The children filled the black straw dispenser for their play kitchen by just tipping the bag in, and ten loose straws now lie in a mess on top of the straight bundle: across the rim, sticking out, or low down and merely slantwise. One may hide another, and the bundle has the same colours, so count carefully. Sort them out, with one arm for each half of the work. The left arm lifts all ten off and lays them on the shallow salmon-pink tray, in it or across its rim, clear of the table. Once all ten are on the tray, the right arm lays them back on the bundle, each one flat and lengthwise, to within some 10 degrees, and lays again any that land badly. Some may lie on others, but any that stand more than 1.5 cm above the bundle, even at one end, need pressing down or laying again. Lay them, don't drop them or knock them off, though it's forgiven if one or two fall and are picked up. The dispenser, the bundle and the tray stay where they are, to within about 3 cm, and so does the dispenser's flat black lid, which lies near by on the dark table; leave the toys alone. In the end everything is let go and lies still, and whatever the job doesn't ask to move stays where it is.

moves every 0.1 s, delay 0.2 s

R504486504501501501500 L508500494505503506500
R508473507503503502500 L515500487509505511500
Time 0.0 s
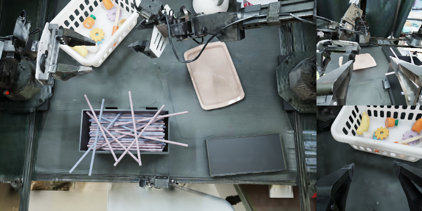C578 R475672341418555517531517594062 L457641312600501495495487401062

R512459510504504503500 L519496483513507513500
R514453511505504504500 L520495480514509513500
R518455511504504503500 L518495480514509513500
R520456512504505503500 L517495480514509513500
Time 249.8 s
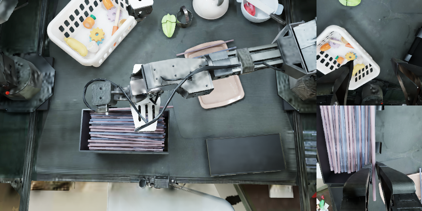C578 R484659282483599497496502600004 L482639342500600500526500403062

R477504473499502504496
R487514476500502501496
R495524480500503499496
R499518489
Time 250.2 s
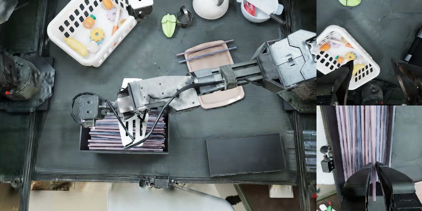C578 R478662274481598496500504600004 L482639342500600500526500403062

R502516494
R505517497500500499496
R505510498
R503499499
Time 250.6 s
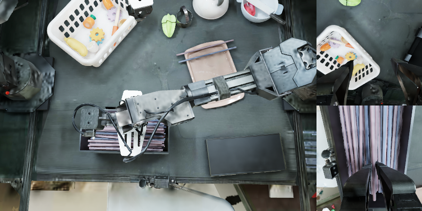C578 R478671272483599497503503600004 L482639342500600500526500403062

R502494499
R503495499
R503495498500500500514
R502494499500500500508
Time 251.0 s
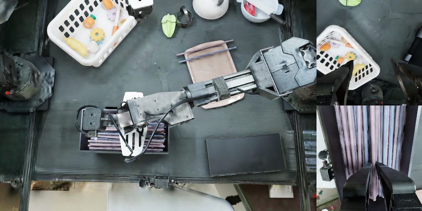C578 R478672272483598497503503600004 L482639342500600500526500403062

R503488499500500500505
R502482500
R503471499
R503462499
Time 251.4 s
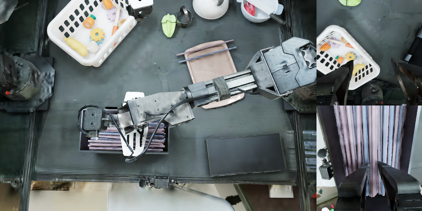C578 R479671272485599498503503600013 L482639342500600500526500403062

R502470499
R501481499
R499490499
R499491499
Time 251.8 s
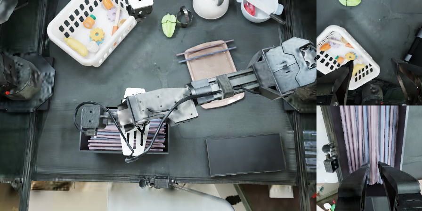C578 R480664272485599498503503600013 L482639342500600500526500403062

R499492499
R499492499
R499493499
R499494499
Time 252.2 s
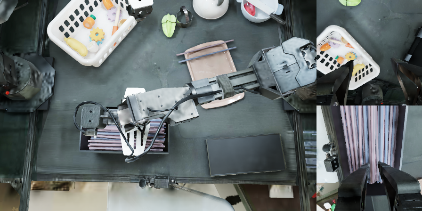C578 R480663272484599498503503600013 L482639342500600500526500403062

R500496499
hold
hold
hold
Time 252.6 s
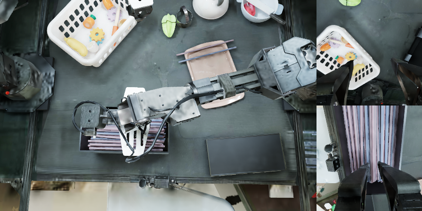C578 R480661272483599497503503600013 L482639342500600500526500403062

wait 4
R510501511501498500500
R520500522501496500500
R517499521501497500500
R517503527501498500500
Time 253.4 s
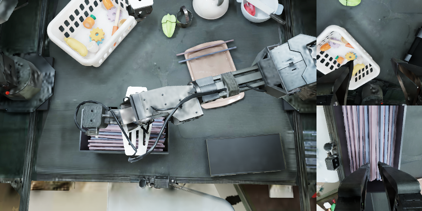C578 R483661273483598497500503600013 L482639342500600500526500403062

R522507532
R526506536501498499500
R518506527
R519508526500499498504
